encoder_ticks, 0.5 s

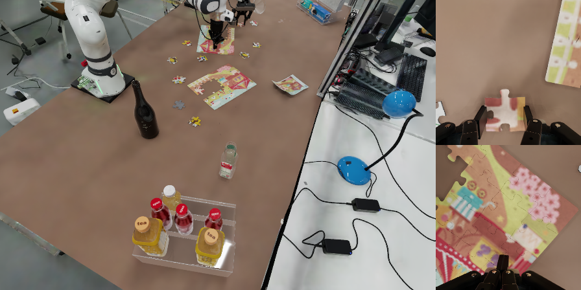R joints 58 38 4 -102 -3 142 1, 303 54 28, -1 0 -100, 89 -46 -1, 0. L joints -10 9 -5 -165 18 175 24, 322 421 10, 1 1 -100, -83 -56 -1, 51. Camera 851 -1140 873, -20 53 -82, 90 44 6
2707,2484,2095,885,2017,3665,2065,0,1933,2145,1991,168,2254,4035,2326,51

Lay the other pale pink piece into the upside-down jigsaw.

2707,2495,2095,886,2016,3674,2066,0,1995,2083,1899,150,2157,3994,2451,11
